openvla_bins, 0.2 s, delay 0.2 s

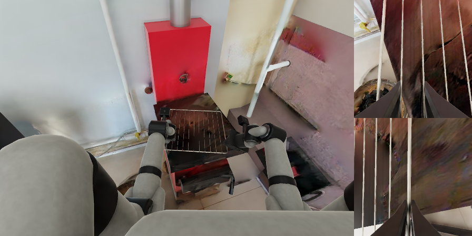R 217 112 782, -39 22 89, 87 40 28, 5. L -51 74 830, 7 14 99, 100 5 -7, 26. Base. Camera 1259, -1 -71 -70

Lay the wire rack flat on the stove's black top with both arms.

131 132 137 129 129 129 0 131 132 137 128 128 128 0 128 128 128
